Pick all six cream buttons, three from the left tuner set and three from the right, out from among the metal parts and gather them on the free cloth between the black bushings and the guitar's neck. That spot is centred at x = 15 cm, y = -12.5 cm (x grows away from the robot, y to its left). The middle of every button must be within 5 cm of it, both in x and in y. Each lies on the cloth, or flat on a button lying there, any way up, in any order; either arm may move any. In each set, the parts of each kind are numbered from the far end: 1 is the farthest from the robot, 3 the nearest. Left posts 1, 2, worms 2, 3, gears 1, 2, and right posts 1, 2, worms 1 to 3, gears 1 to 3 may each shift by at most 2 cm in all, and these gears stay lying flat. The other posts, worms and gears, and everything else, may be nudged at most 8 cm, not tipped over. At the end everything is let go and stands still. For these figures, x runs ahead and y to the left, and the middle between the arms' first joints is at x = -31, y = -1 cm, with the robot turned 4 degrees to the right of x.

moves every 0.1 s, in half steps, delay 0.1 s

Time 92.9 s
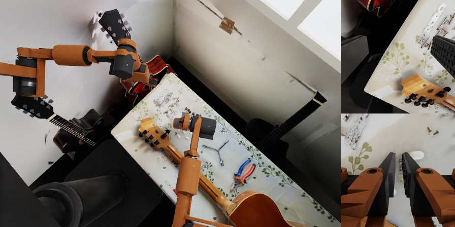C576 R515741295503599515599499486009e511642207 L470715332500600501598501482071e394642326

hold
hold
hold
R501500501
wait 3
R501498499
hold
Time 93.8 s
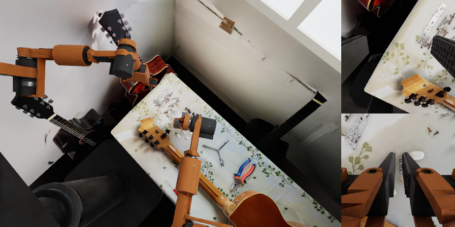C576 R515741295503599515599499486009e511642207 L470715332500600501598501482071e394642326

hold
hold
hold
R499504501
R499506501
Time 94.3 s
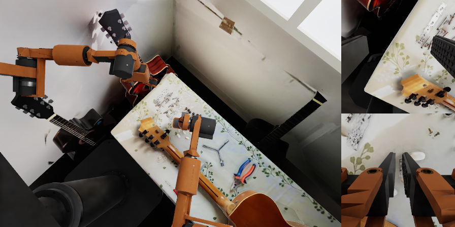C576 R515741295503599515599499486009e511642207 L470715332500600501598501482071e394642326

hold
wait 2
R501498501
R501496501
hold
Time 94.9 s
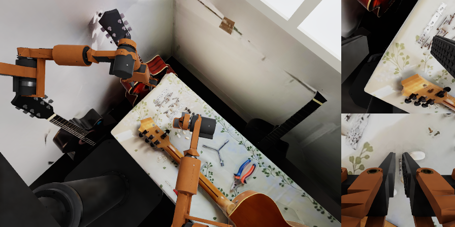C576 R515741295503599514599499486009e511642207 L470715332500600501598501482071e394642326

hold
hold
R500502500
R500504500
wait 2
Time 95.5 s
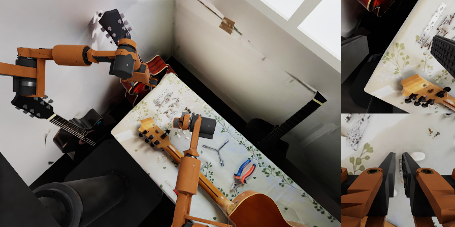C576 R515741295503599515599499486009e511642207 L470715332500600501598501482071e394642326

hold
hold
hold
hold
hold
hold
R500498500
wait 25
R500500500500500500495
R500500500500500500495
hold
hold
hold
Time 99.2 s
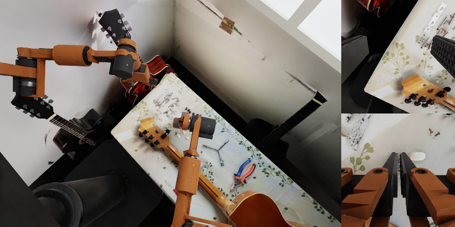C576 R515741295503599515599499486003e511642207 L470715332500600501598501482071e394642326

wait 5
R500498500
R500496500
R501494501
R501492501
R501488501
R499484501
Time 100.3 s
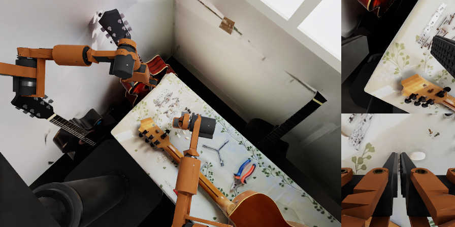C576 R515740295503599515599499486003e511642207 L470715332500600501598501482071e394642326

R500480500
R500476500
R500474500
R500472500
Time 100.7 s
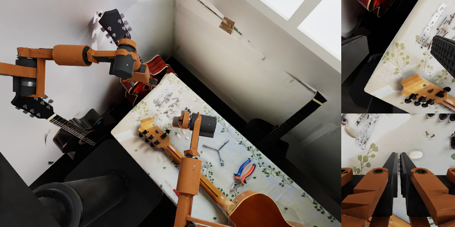C576 R514735295503599514599499486003e512642206 L470715332500600501598501482071e394642326

R501484499
hold
hold
hold
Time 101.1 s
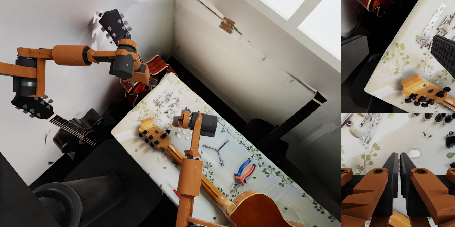C576 R515733295503599514599499486003e512642206 L470715332500600501598501482071e394642326

hold
R499502507503506500500e497502500
R493506530513518502500e486506497
R487512555524532504500e473512493
R482512568530544507500e465516493
R481508575534548512500e460516491
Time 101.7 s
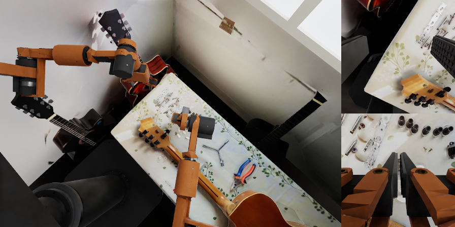C576 R514734304505596527594504467003e509644205 L470715332500600501598501482071e394642326

R481504572534548514500e459516490
R484498561531544514500e462514490
R484494547525532512500e470512490
R490498527515518507500e482506493
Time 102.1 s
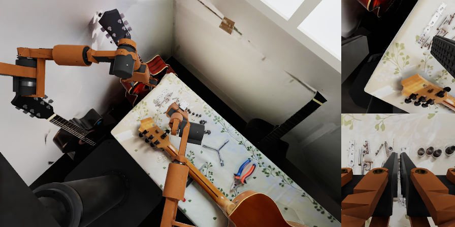C576 R511734318508588547576525440003e502647203 L470715332500600501598501482071e394642326

R496500510506506503500e493502499
hold
hold
hold
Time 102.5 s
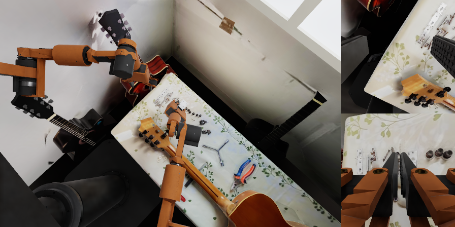C576 R510734320509586551572530438003e500647202 L470715332500600501598501482071e394642326

hold
R499502499
hold
R499504499
R499506499
R497506500
R497504500
R499504499
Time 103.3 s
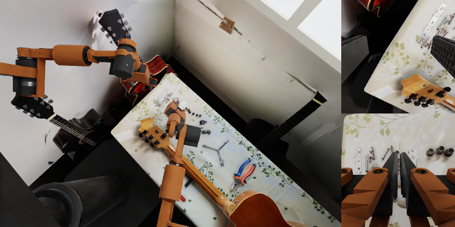C576 R510735320509586551572530437003e500647202 L470715332500600501598501482071e394642326

R499504499
R499504499e511498500
R500506500e513498502
R500504500
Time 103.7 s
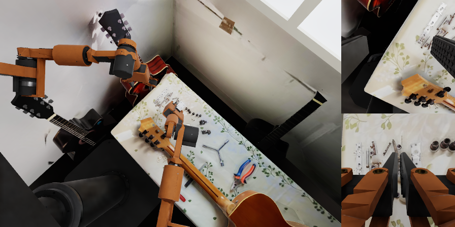C576 R507737319508586550572530438003e500648202 L470715332500600501598501482071e394642326

R503502500
R500506500
hold
R500502500
